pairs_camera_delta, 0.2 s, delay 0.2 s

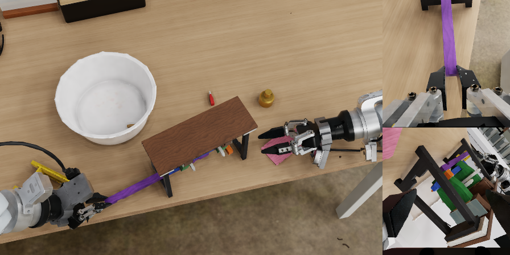R 157 36 1035, -97 21 13, -5 37 -93, 79. L -181 159 1010, 57 6 82, 48 78 -39, 14. Camera 1010, 0 -45 -89

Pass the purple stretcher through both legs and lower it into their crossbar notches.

R: rotation rx=+0.0 ry=-0.1 rz=+0.1 grip=+1 | L: position x=+31 y=-14 z=+7 rotation rx=+0.0 ry=+0.1 rz=+0.2 grip=-14
